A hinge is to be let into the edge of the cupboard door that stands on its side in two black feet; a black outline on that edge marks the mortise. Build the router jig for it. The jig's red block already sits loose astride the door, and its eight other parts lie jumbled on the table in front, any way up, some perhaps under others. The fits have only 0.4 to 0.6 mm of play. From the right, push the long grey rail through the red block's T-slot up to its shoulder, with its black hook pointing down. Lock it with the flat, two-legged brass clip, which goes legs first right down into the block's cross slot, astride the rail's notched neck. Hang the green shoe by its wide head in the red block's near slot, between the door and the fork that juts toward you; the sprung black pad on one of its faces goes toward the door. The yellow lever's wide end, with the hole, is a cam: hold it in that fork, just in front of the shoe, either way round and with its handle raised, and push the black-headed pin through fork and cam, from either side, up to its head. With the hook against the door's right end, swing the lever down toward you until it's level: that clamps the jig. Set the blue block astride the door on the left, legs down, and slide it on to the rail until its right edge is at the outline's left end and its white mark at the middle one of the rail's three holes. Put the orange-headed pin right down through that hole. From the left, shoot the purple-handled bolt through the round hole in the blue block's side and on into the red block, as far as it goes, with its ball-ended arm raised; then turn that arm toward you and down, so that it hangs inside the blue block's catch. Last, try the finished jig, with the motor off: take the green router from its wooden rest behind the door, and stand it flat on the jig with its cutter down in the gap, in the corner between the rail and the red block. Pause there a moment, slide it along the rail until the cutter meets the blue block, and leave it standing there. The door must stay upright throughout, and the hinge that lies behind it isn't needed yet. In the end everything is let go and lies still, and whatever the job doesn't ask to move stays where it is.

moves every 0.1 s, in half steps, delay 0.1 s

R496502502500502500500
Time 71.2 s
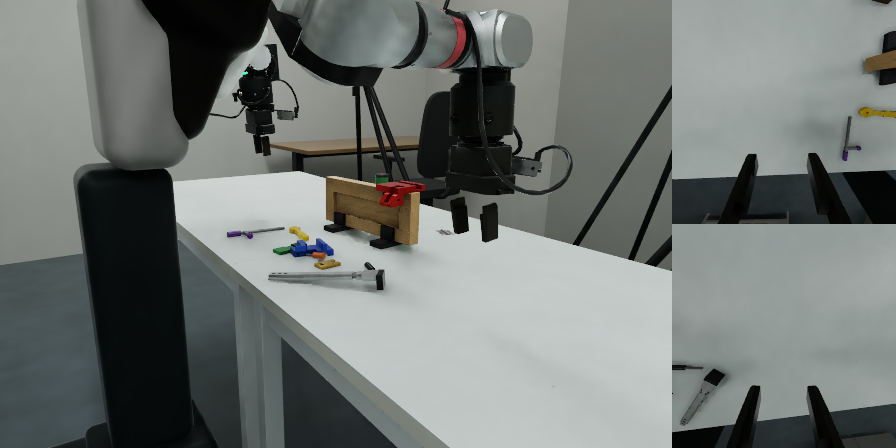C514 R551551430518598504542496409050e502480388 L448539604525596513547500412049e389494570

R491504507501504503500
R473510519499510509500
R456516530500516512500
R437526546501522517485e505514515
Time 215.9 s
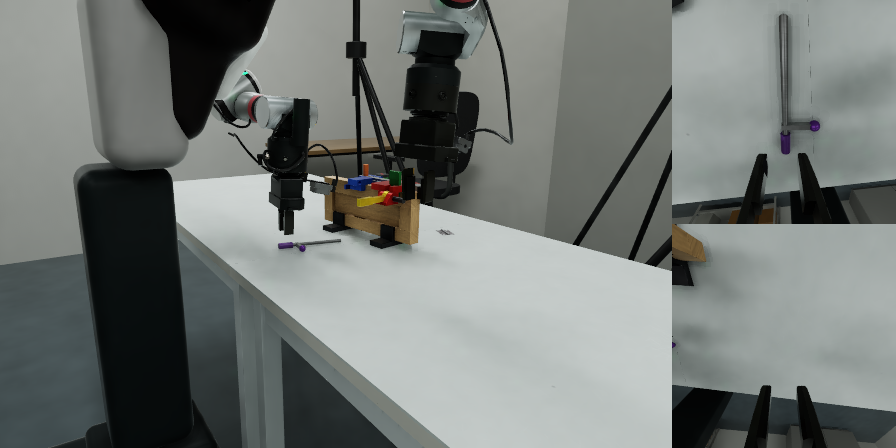C514 R528543463506600505564500423022e537445411 L471570522516599501542494409027e432495574

R393504569501506498500 L523416567486476489500
R396508576503506499500e511578572 L525418578484472488500
R399510579503508499500e502588585 L526418581484472488500
R400514585503510499500 L529418585484472488500e439442552
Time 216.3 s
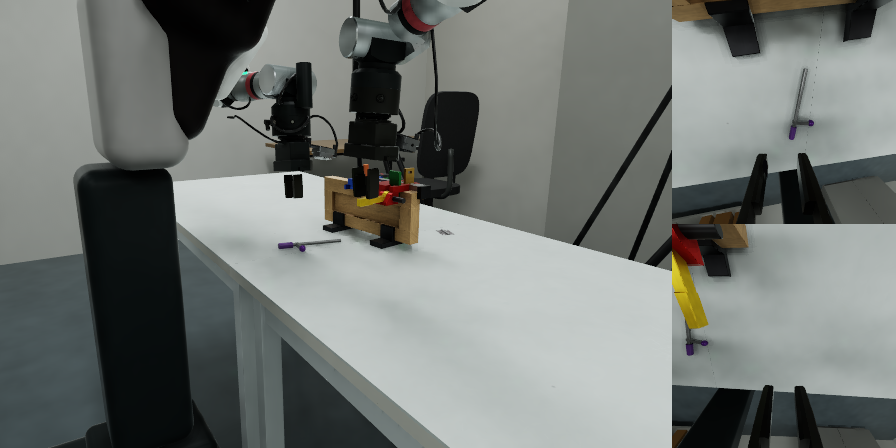C514 R507545478508600505557499418021e538458426 L476552536524597492557479420027e423485587

R406518586501508498500 L527418584484472488500e437442544
R416524590502508497500 L525420583484470488500
R421530593502510497500 L524420580483472490500
R430542593502512497500e440572597 L520434568486478492500
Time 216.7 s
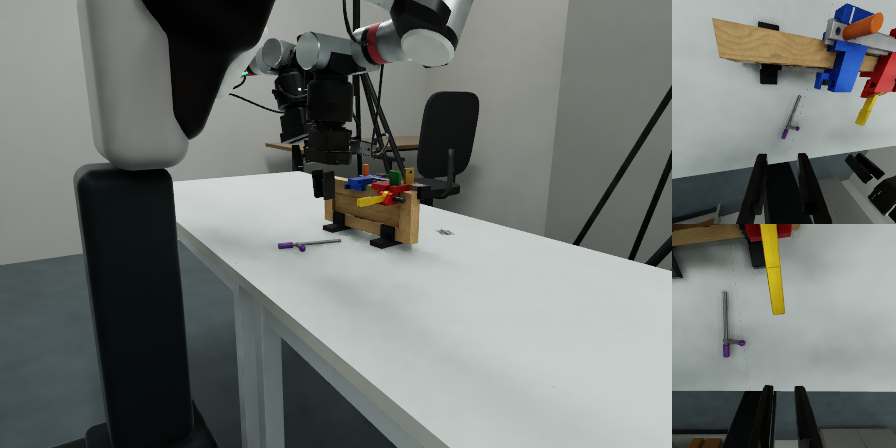C514 R489550496510599505551499414021e533474448 L482535552534593484569464437027e412472596

R441550595502512497500e431566587 L516448559491480492500
R454564589501514498500 L509468536495488497500
R472574586499514497500 L505484522498494499500
R489572566499512497500 L502494508
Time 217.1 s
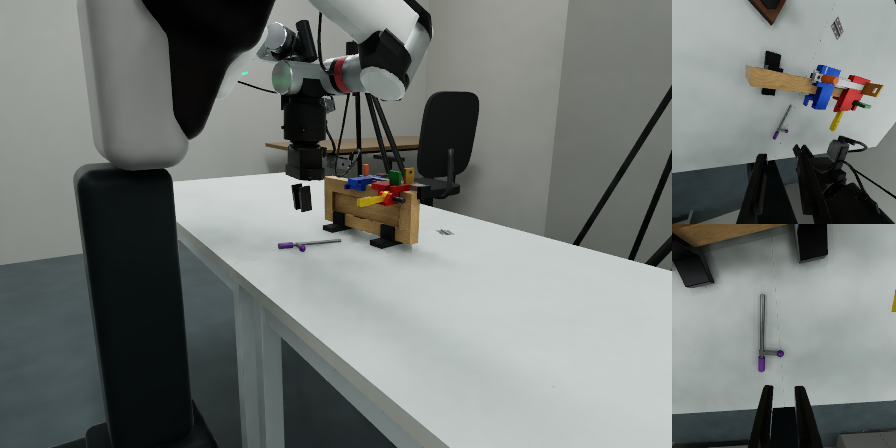C514 R480563516514599505543498410021e521484464 L485527559539591483573459446027e407465599

R497562552501510498500 L500498504
R502542527501506498500
R502522513
R500508504
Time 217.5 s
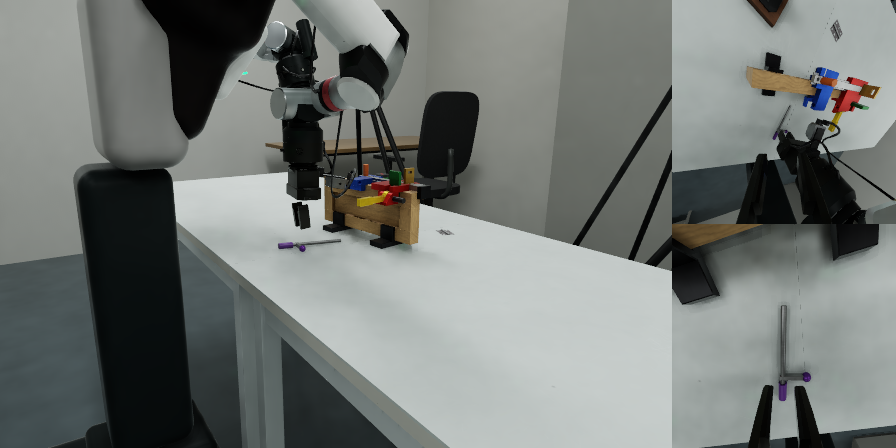C514 R480572523515599505539498408021e514488470 L485527560539591483573459446027e407464599

R499502502
hold
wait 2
R500508500500502500500
R503516499
